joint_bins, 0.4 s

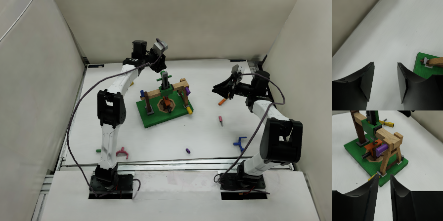R joints -9 88 53 20 -75 -15, 378 -195 236, 39 92 -7, 92 -39 0, 18. L joints -16 135 125 -21 32 22, 589 57 199, 56 -70 -43, -80 -59 -8, 38. Camera -191 23 964, 53 2 -85, -1 -100 -3

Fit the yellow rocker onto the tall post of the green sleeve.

128 128 128 128 128 128 52 143 133 127 122 139 135 111
